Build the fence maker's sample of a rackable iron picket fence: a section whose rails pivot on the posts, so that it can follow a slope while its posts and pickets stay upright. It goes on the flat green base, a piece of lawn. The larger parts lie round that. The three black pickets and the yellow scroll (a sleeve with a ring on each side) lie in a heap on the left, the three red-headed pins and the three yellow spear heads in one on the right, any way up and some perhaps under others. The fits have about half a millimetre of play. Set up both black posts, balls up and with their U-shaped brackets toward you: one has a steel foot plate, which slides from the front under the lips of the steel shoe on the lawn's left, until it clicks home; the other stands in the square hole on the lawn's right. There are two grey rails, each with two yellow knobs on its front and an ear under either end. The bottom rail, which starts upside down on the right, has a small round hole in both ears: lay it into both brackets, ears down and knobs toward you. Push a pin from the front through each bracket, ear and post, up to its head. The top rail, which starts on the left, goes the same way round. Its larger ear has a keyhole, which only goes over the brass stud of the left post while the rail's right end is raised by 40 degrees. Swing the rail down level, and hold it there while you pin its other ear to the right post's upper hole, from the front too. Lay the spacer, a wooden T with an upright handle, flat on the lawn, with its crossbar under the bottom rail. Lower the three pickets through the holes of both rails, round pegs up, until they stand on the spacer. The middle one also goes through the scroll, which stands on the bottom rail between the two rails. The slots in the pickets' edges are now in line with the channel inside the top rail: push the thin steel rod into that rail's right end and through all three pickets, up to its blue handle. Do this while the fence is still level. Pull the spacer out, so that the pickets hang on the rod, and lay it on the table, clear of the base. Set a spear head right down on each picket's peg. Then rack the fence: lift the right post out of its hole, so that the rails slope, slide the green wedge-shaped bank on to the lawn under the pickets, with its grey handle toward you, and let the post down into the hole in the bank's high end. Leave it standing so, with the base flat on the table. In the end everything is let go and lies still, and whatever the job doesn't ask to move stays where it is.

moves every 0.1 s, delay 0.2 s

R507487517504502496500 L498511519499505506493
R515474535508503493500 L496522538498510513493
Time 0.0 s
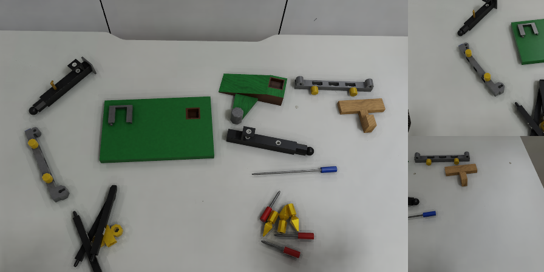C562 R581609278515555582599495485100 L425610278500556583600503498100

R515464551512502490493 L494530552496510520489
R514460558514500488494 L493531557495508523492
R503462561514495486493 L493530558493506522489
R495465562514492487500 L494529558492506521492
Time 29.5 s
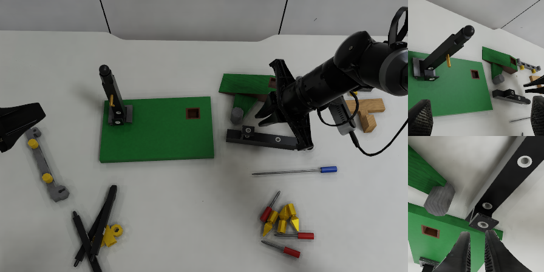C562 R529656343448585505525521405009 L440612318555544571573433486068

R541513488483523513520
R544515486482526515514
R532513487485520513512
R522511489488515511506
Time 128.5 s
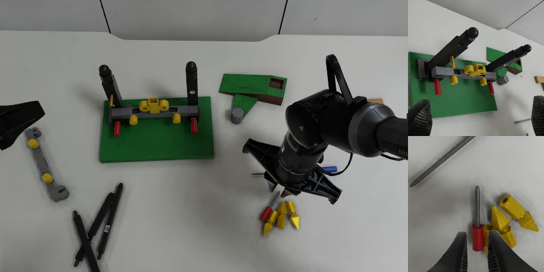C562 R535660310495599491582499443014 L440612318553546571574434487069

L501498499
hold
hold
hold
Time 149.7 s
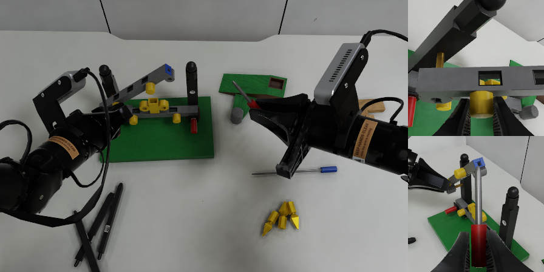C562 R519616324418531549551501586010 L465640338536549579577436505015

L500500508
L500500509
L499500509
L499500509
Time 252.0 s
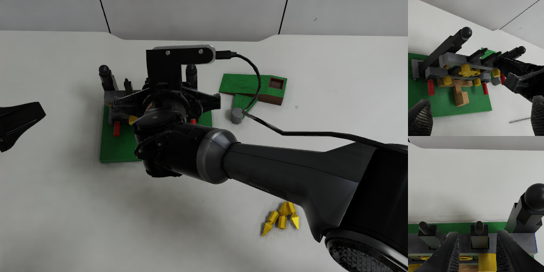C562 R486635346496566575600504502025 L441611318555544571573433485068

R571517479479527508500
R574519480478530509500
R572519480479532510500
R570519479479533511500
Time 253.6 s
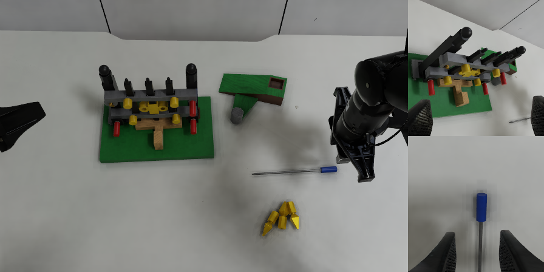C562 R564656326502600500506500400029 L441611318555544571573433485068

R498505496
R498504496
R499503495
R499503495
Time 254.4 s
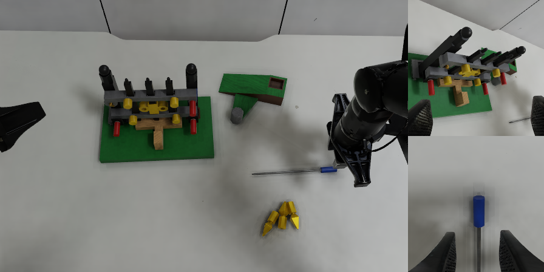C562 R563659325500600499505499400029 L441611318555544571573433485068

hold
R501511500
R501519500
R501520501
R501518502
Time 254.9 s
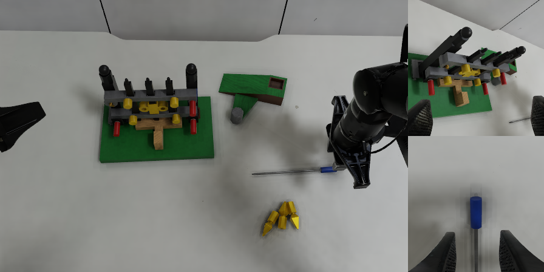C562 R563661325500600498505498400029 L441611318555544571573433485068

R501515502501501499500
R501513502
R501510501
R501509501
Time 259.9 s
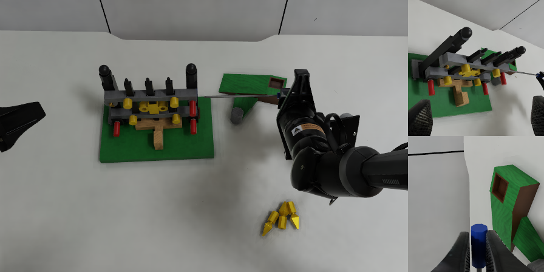C562 R540645351495550587499587450010 L441611318555544571573433485068

hold
hold
hold
hold
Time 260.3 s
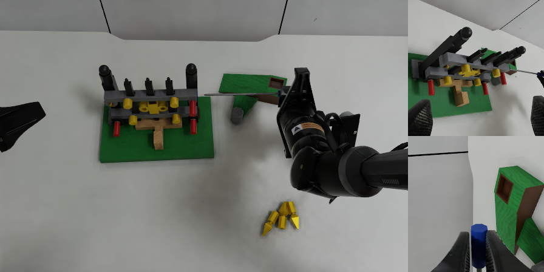C562 R540645351496549587500587451010 L441611318555544571573433485068

R499499501
R498499501
R495499500
R493500499
R492501499
R495501500
hold
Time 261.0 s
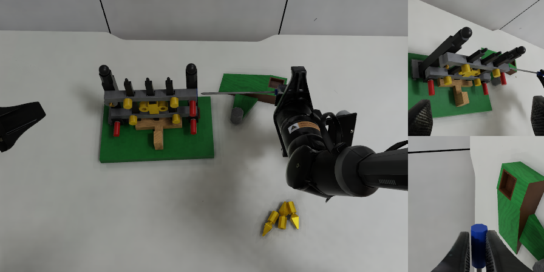C562 R538644352496548587500588452010 L441611318555544571573433485068

hold
hold
hold
R502500500
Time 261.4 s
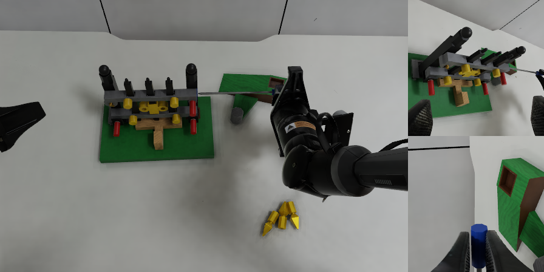C562 R538644352496548587500588452010 L441611318555544571573433485068

R504499500
R506500500
R507500499
R509500499
R510501498
R505501497
R499500497
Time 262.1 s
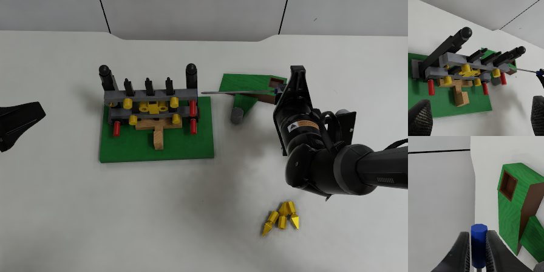C562 R539644352496548588500588452010 L441611318555544571573433485068

R496499497
R495499498
R493499498
R494499499
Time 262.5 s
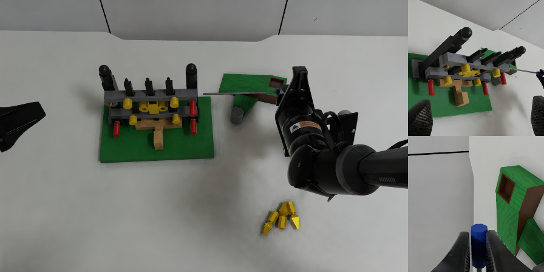C562 R539645352496549587500587451010 L441611318555544571573433485068

R496499500
hold
hold
hold
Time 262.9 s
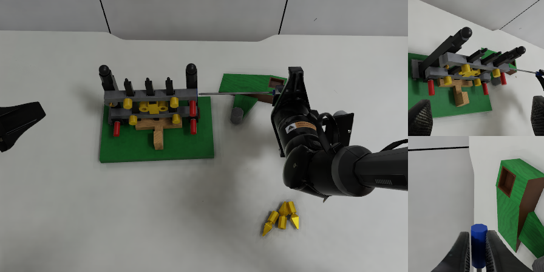C562 R538644352496548587500587451010 L441611318555544571573433485068

R497500499
R495500499
R493500499
R493500500
R492499500
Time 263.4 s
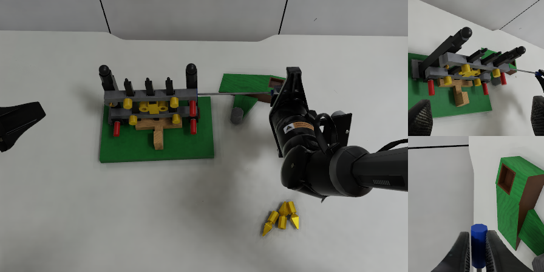C562 R537644351496549587500587451010 L441611318555544571573433485068

R492499500
R493499500
R493499500
R493499500
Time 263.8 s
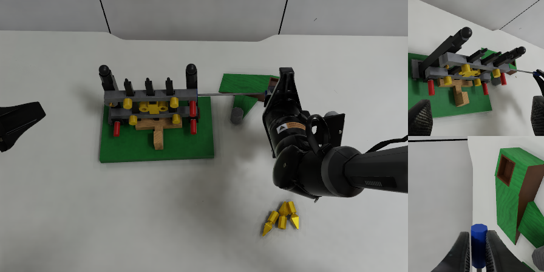C562 R534645351496549587500587451010 L441611318555544571573433485068

R493499500
R493499500
R493499500
R493498501
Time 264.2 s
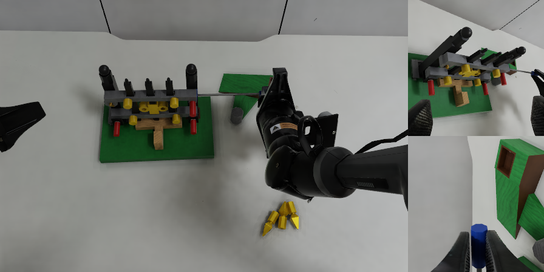C562 R531645351496549587500587451010 L441611318555544571573433485068

R493498501
R493499500
R493499500
R493499500
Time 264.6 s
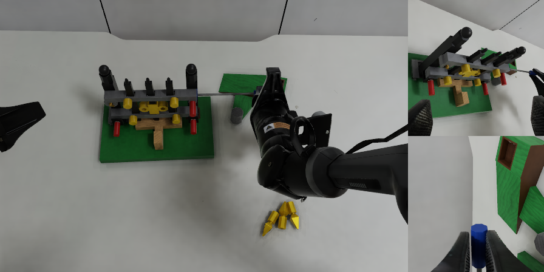C562 R528645351496549587500587451010 L441611318555544571573433485068

R493498500
R493498500
R493499500
R493499501
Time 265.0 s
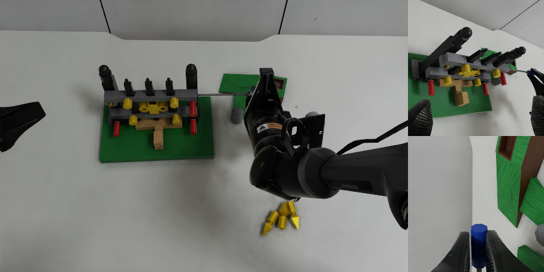C562 R526645351496549587500587451010 L441611318555544571573433485068

R493499500
R493498500
R492499500
R493499500
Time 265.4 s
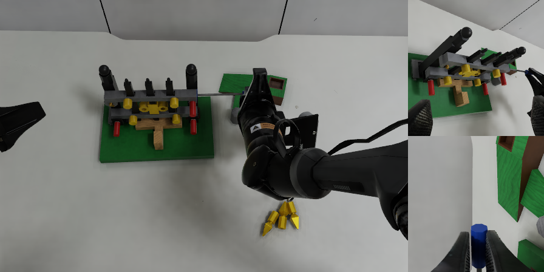C562 R524645351496549587500587451010 L441611318555544571573433485068

R493498501
R493498500
R494499500
R493499500
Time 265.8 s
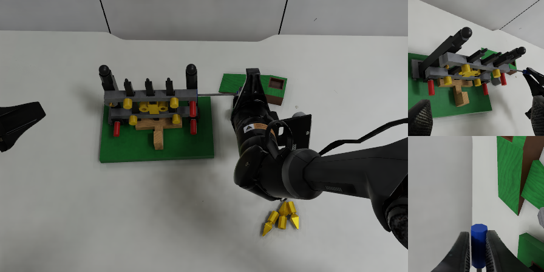C562 R521645351496549587500587451010 L441611318555544571573433485068

R493498501
R493498500
R493499500
R492499500
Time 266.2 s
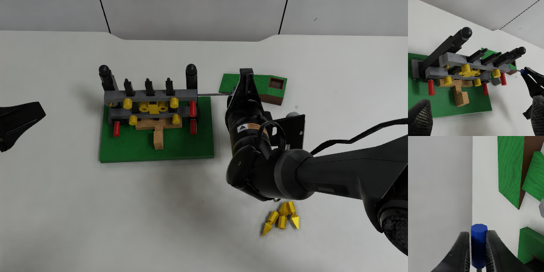C562 R518644351496549587500587451010 L441611318555544571573433485068

R493499500
R493498500
R493498500
R493498500
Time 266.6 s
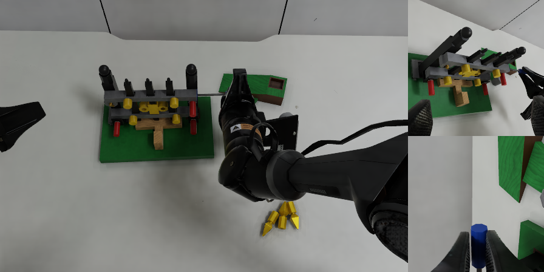C562 R516645351496549587500587451010 L441611318555544571573433485068

R492499500
R492499500
R493498500
R493498500
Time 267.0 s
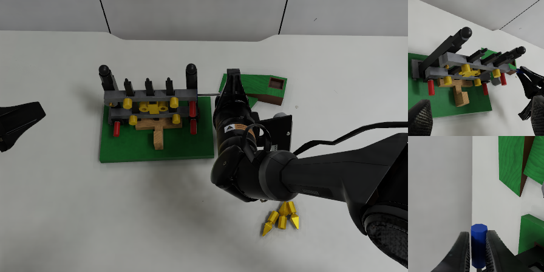C562 R513644351496549587500587451010 L441611318555544571573433485068

R492498500
R492499500
R492499500
R492499500
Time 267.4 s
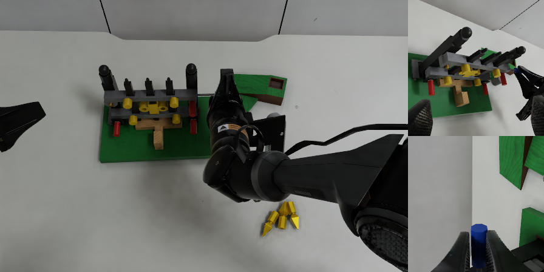C562 R510644350496549587500587451010 L441611318555544571573433485068

R493498500
R492498500
R492499500
R492499500
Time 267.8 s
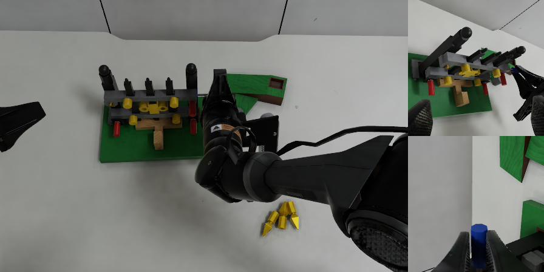C562 R508644350496549587500587451010 L441611318555544571573433485068

R492498500
R492498500
R493499500500499500491
R492499500
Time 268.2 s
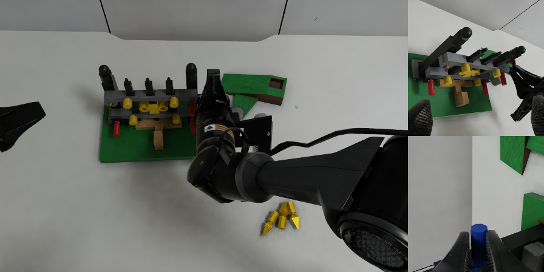C562 R506644350496549587500587451010 L441611318555544571573433485068

R492499500
R491498500
R494498500
R497499500
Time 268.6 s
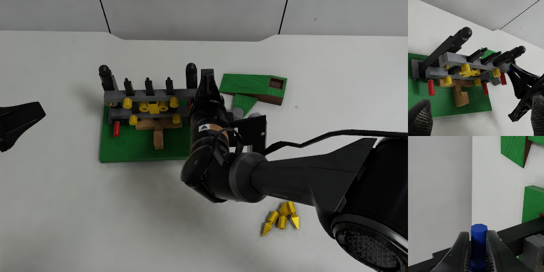C562 R503644350496549587500587451010 L441611318555544571573433485068

R498499499
R498499499
R498499500
R498499500
R498499499
R498499499
R498499500
hold
R498500500
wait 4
R499500499500500500514
R500500500
R501500500500500500510
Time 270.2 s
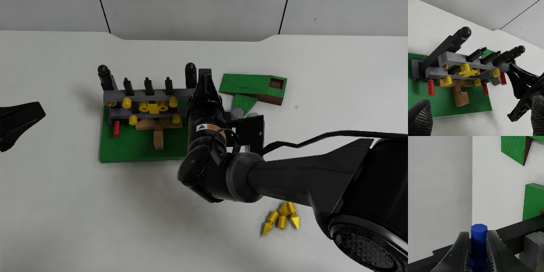C562 R503644350496549587500587451011 L441611318554544571573433485068

R505501501
R506496488
R507489476
R510485471502497495500
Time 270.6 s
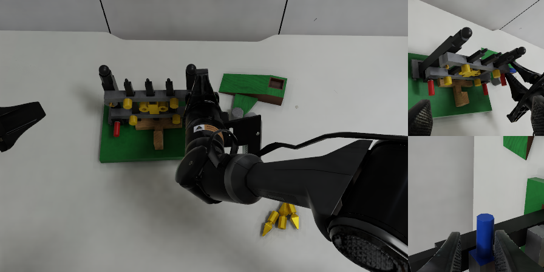C562 R501644350495548587501588452022 L441611318554544571573433485068

R513482473505493491500
R516485482507490487505
R514487489508487486505
R514486492511481482507
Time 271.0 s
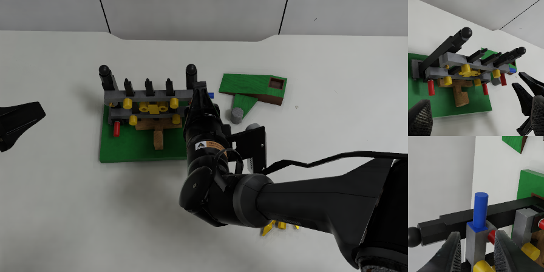C562 R501640341491547588508588454023 L441611318554544571573433485068

R515485492514476479505
R517483492517472477508
R518482493518471477506
R518481492518472479508
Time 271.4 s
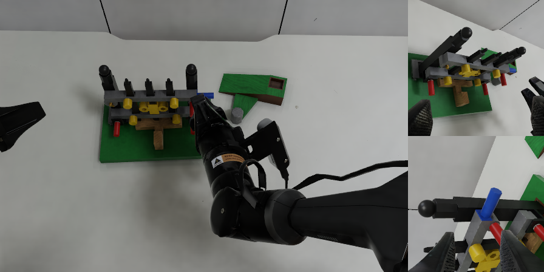C562 R503636337477540589536588470032 L441611318554544571573433485068

R517480491519472480506
R517480490519473481509 L514514502495499504496
R517480489519474482506 L528529503490499509500
R516480488520475483509 L536540504487497512492
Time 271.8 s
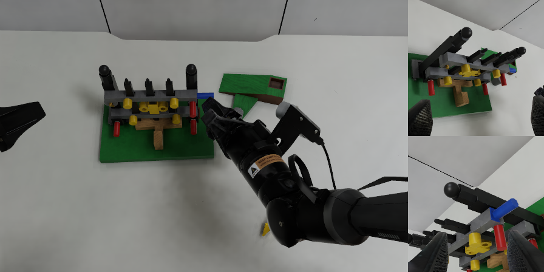C562 R507630334455532583561580503042 L441612318554545571573434485068

R516481488520476483506 L537545504487496514493
R516482487521477482509 L536547504488494516491
R515482486522477481506 L535547504490493519493
R515483485523477480509 L534544506495492522491
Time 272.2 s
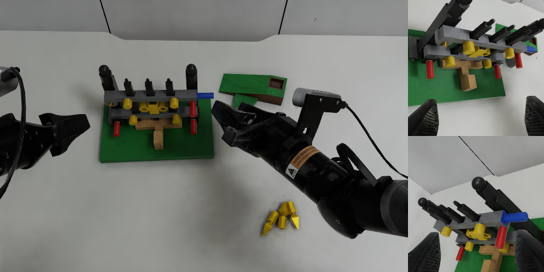C562 R511625331436526573568563537053 L454623319548560564582444492058

R515483485524477479506 L535540508500492524493
R514483486525477478508 L535539509507491527491
R513481488526477477506 L534538510512490528493
R511484491521482481505 L531537514518489526492
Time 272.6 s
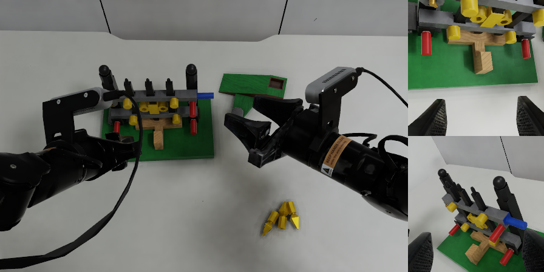C562 R516620327424527559565534568064 L468640320527575561594466499046

R508488493516487486500 L528535518521490525495
R506492496509494493500 L516525520516492515500
R504493499504498498500 L506514520511496507500
R503493501 L500504515506498501500
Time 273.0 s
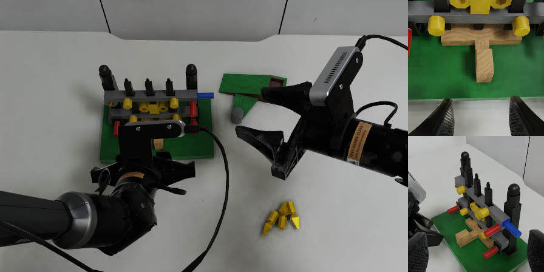C562 R518617323418532548552504586069 L480655323498569573600496505037

R503493502 L500498510504500500500
R504494502501502503500 L500495506503500500500
R504494502501502503500 L500495504
R503495501 L500495504
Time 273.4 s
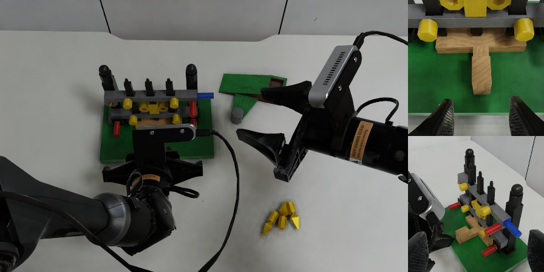C562 R518617323418533547549501587069 L480659327494565576600500508037

R501497501 L500495504
L501496503
L501497502
L500498501
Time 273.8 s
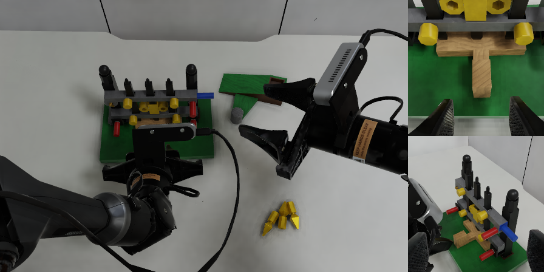C562 R519615323418531548551501586069 L480658327494564576600500508037

hold
hold
hold
hold
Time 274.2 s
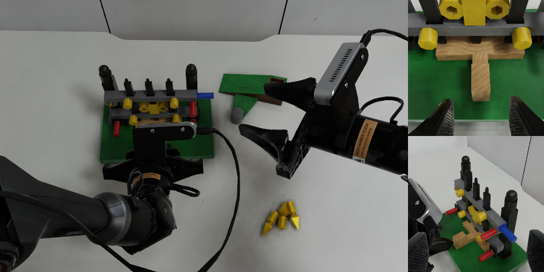C562 R519615324418530548551501586069 L480658328494563577600500508037

hold
L499506509
L499512515
L499513516
L500514514
L501513512
L502513510
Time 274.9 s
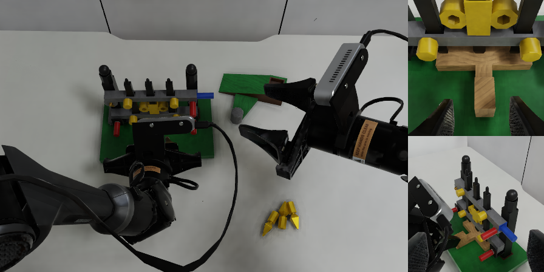C562 R519615323418530548551501586069 L479660332493562578600500509037

L502511507
L502510506
L502509505
L502509505
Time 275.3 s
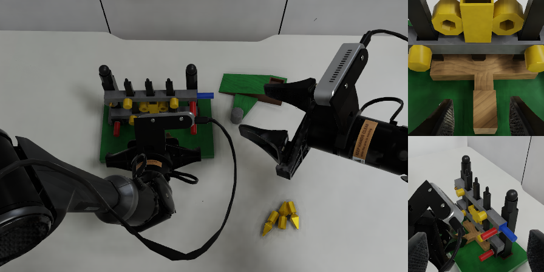C562 R519615323418530548551501586069 L479663336493562578600500508037

L501510505
L501509504
L502507502
L502505500
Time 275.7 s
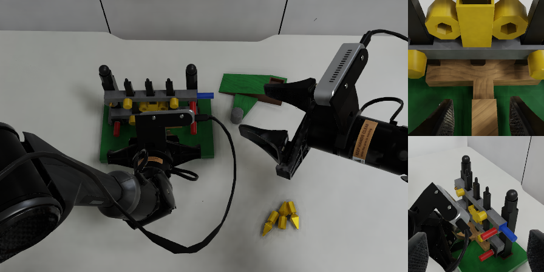C562 R519615323418530548551501586069 L479665338493562578600500508037

L502504499
L502504499
L502504499
L501504499
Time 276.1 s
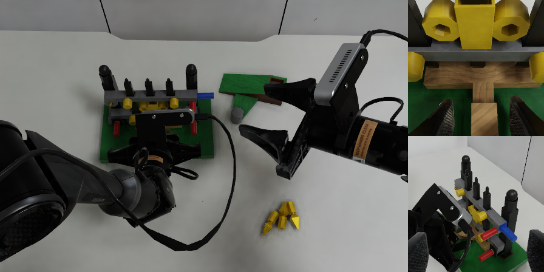C562 R519615323418530548551501586069 L479665339494563578600500508037

L500502499
hold
hold
hold
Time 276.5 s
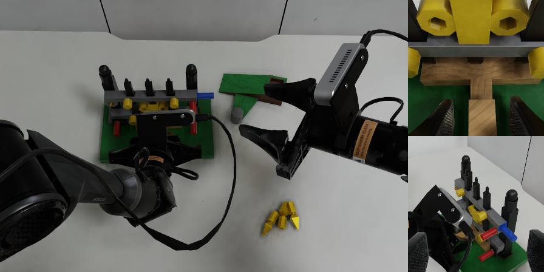C562 R519615323418530548551501586069 L480666338494563577600500508037

L500500500501500500470
L500500500501500500470
L500500500501500500484
L499500500501500500492
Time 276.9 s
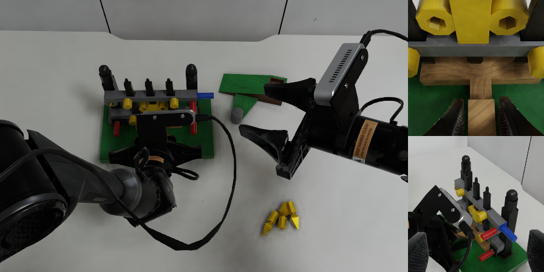C562 R519615323418530548551501586069 L480666339494563577600499508019

L499500500501500500492
L499500500500500500492
hold
hold
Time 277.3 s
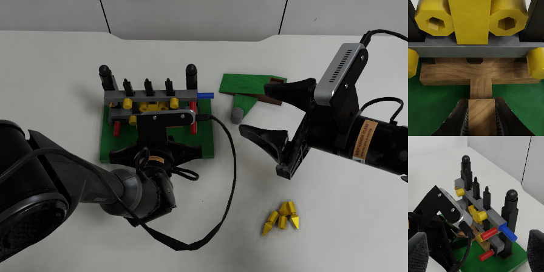C562 R519615323418530548551501586069 L480666339495563577600499508016

hold
L500500493
L501500486
L501500481
L502499478
L503496472
